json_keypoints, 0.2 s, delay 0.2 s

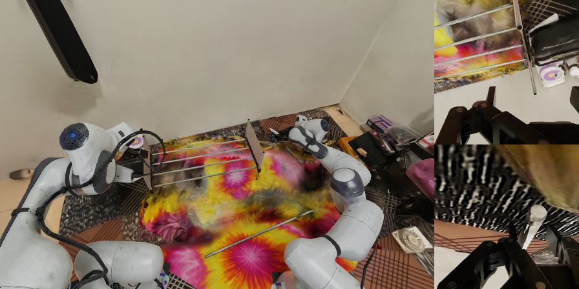R 855 -336 15, 47 46 -76, -73 68 -4, 40. L 353 364 391, 48 1 -88, 0 100 1, 88. Camera -117 6 1064, 63 4 -77, 7 -100 0
{"right": {"points": [798.1, -390.8, 105.8, 876.5, -356.7, 16.3, 832.6, -315.5, 13.8]}, "left": {"points": [294.6, 362.8, 495.8, 352.5, 417.5, 391.0, 352.7, 309.6, 390.3]}}

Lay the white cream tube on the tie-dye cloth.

{"right": {"points": [799.9, -391.5, 104.1, 863.0, -344.9, 12.8, 848.4, -331.3, 11.8]}, "left": {"points": [294.6, 362.7, 495.8, 352.5, 417.5, 391.0, 352.7, 309.6, 390.3]}}
